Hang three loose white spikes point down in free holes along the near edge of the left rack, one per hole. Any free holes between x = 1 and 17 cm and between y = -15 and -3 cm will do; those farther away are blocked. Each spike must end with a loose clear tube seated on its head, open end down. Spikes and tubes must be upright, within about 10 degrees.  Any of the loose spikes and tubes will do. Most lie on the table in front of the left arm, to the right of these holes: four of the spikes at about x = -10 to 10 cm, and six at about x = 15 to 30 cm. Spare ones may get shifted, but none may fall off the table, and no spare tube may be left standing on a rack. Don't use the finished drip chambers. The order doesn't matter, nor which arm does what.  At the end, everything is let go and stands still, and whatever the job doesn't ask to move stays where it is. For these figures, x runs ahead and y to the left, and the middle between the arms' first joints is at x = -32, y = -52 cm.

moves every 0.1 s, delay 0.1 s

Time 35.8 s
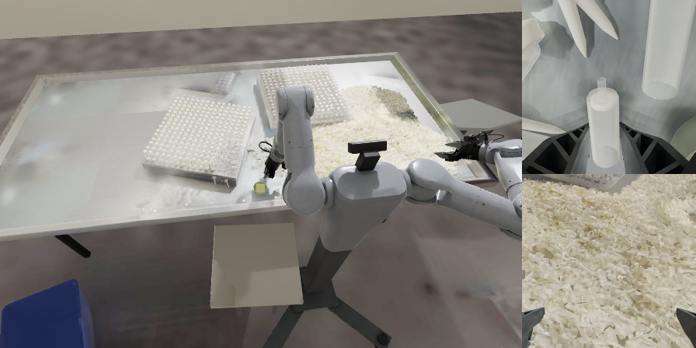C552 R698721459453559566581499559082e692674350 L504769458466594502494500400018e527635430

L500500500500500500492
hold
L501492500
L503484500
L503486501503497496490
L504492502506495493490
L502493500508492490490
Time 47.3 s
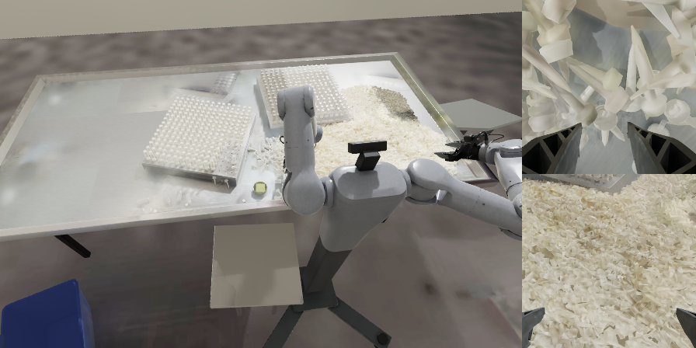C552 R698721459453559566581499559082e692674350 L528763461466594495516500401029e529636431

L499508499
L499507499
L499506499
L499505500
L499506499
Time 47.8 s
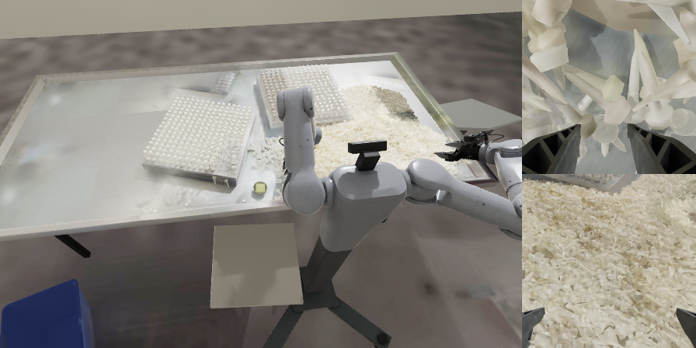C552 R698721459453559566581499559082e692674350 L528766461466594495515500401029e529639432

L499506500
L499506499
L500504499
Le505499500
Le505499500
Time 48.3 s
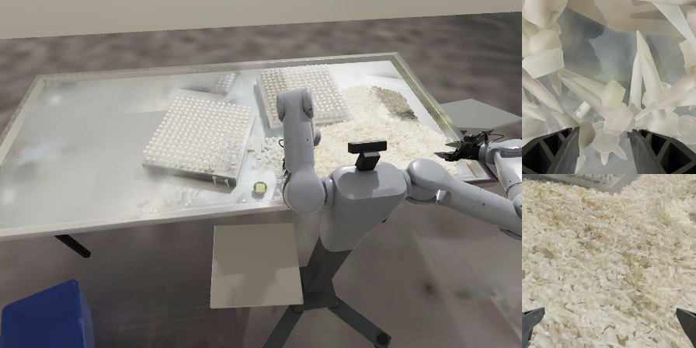C552 R698721459453559566581499559082e692674350 L528769461466594495516500401029e529640433

hold
hold
hold
L499499501500501500480
L499499501500501500480
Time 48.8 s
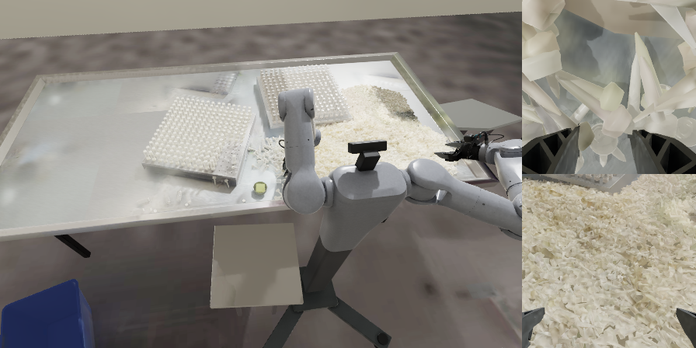C552 R698721459453559566581499559082e692674350 L528769461466594495516500401029e530640433

L499500500500500500489
L500500500500500500493
L500500500500500500493
L500500500500500500493
L502492500
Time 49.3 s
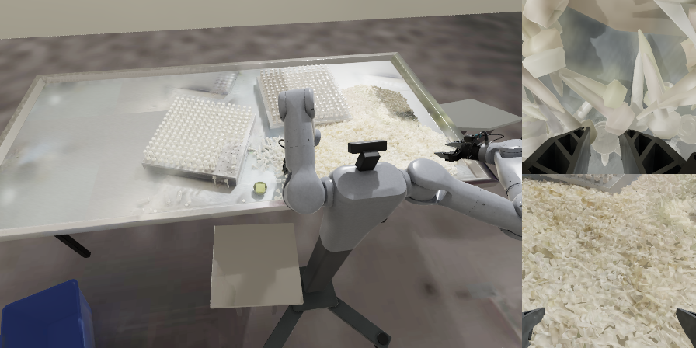C552 R698721459453559566581499559082e692674350 L528768461466594495515500401016e529639433

L503485500
L502482501502499496490
L500482501504497492490
L493481500507494489490
L487481498508493486490
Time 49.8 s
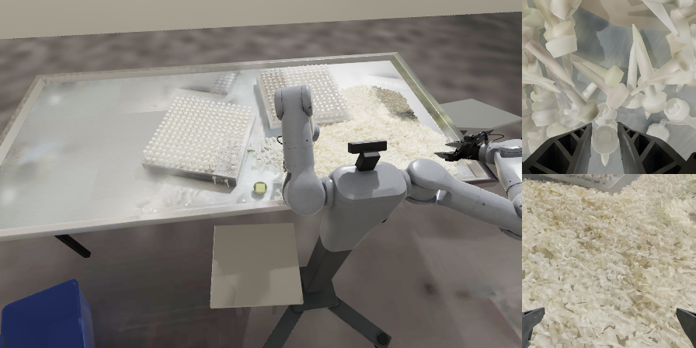C552 R698721459453559566581499559082e692674350 L528761461473596498518503402016e524633427

L479481496508492485490
L473482496508492485490
L471484496508492485490
L470486495508491485490e448499456
L469488495508491485490e450505454
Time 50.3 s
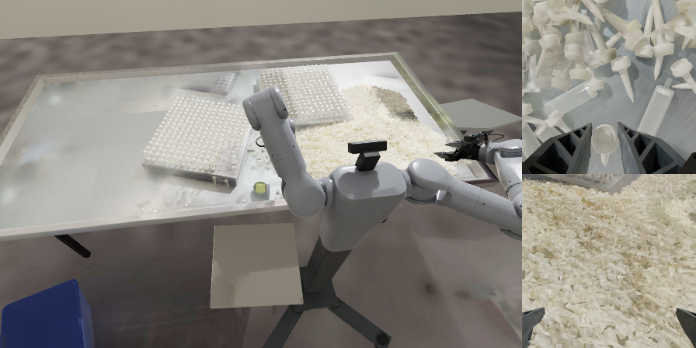C552 R698721459453559566581499559082e692674350 L516753460499599511531510406016e502626410

L470489495508491485490
L469490495508492485490
L469490496508492485490
L468490497508491485490
L468490497509491485490e475518459
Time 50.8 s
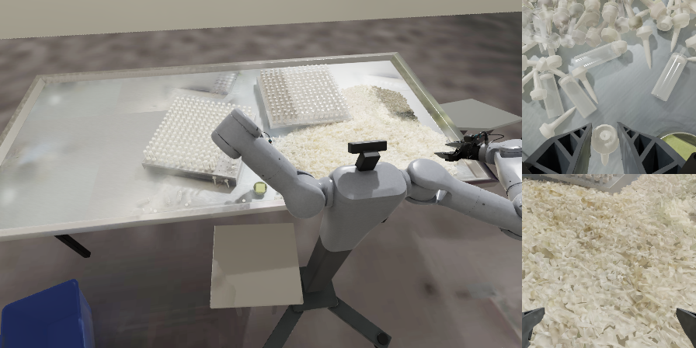C552 R698721459453559566581499559082e692674350 L503748458521595524545512411016e484629391

L467490497509492485490e478519462
L467490498509492485490
L465491498508491486490
L466492497508491486490
L466493497508492486490
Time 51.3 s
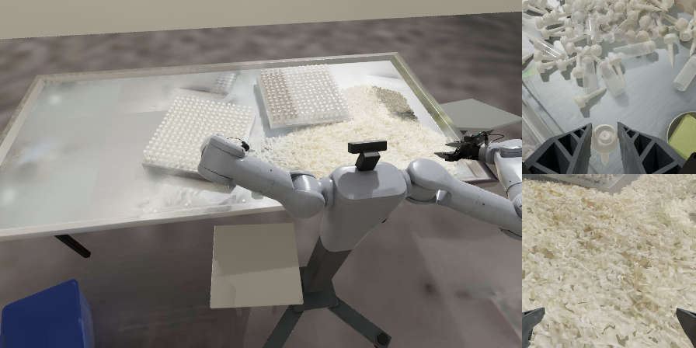C552 R698721459453559566581499559082e692674350 L485742456542580543561510421016e473638373

L468495496508493487490
L478498498505495492490
L483501498504495492490
L484500499506495490490
L483502498505495491490
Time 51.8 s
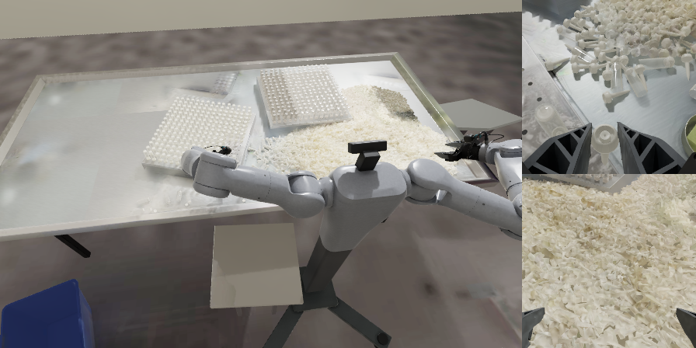C552 R698721459453559566581499559082e692674350 L473740455552565556570506429016e469646368

L488504499504496493490
L492506499503497494490
L494508499502498495490
L496506500502498496490
L498505500
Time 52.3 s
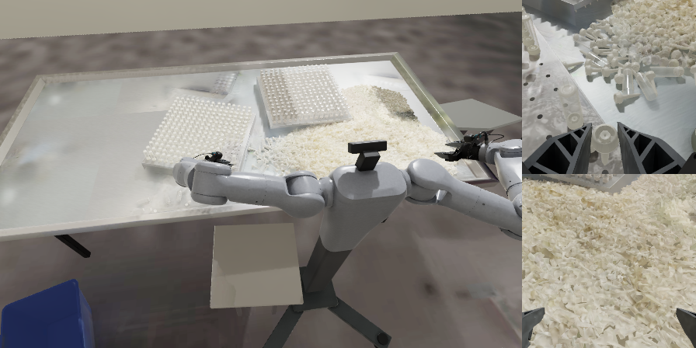C552 R698721459453559566581499559082e692674350 L468742455555555563574502433016e466654367

L500506500
L500506500
L501506500
L500504501
L500502501
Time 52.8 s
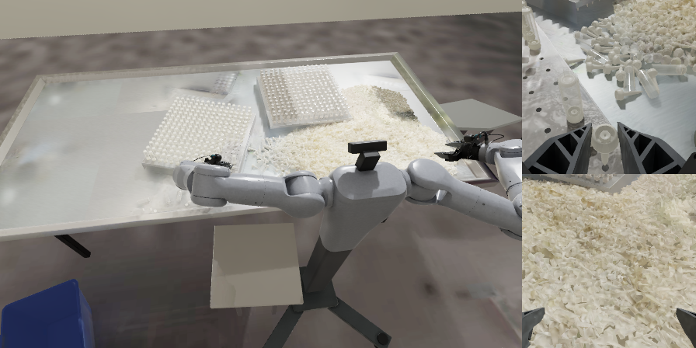C552 R698721459453559566581499559082e692674350 L468744455555554563575501434016e465656367

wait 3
L501502500
L501504500
L501505501
L501506501
L500507500
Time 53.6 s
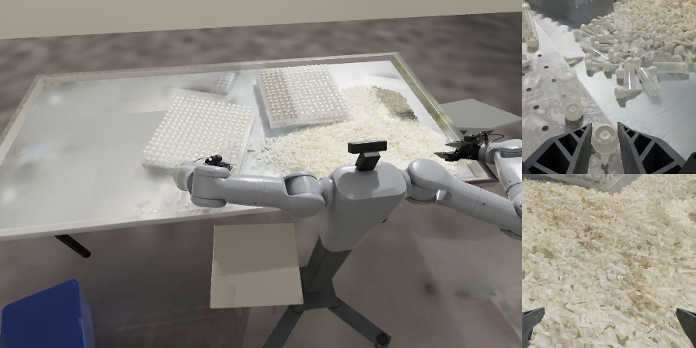C552 R698721459453559566581499559082e692674350 L468746455556554563575501434016e465658367

L500509500
L500510501
L500509501
L500508500
L500505500
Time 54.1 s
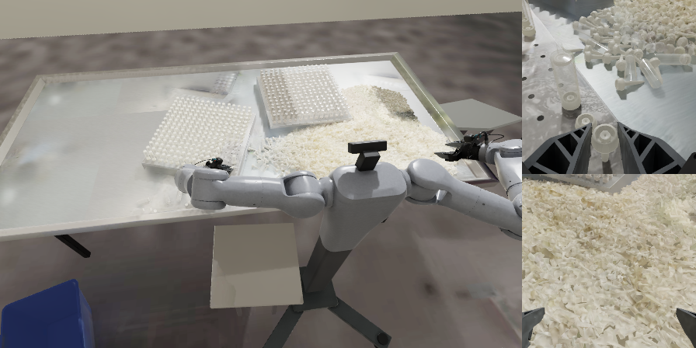C552 R698721459453559566581499559082e692674350 L468750455556554563575501434016e464661367

L500504500
L500504501
L500505501
L500506500
L500506500
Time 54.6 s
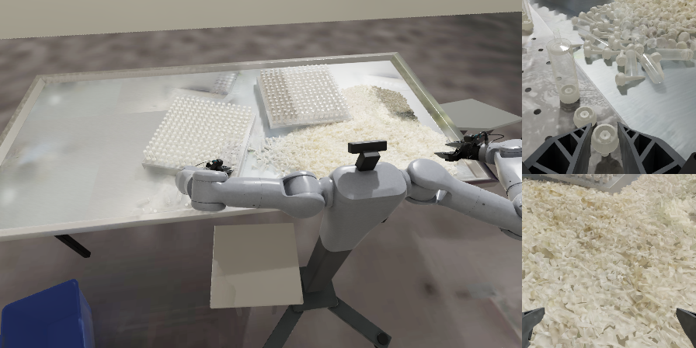C552 R698721459453559566581499559082e692674350 L468752455556554563575501433016e463663368

L500503500
hold
hold
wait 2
L500500501500500500514
L500500500500500500514
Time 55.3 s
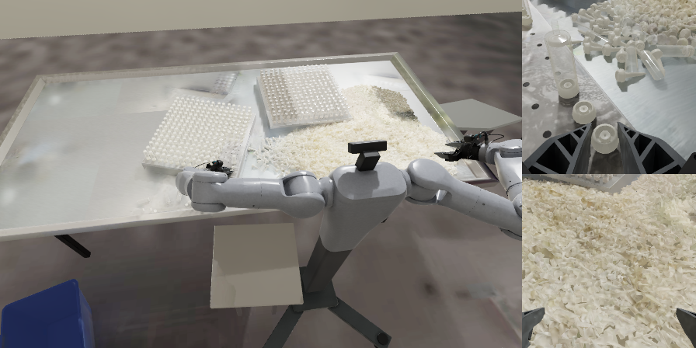C552 R698721459453559566581499559082e692674350 L468754455555554563575501434017e463664368

L498493498500500500511
L497486496
L493485493496498502500
L490487492492496503500
L484490490488494505500
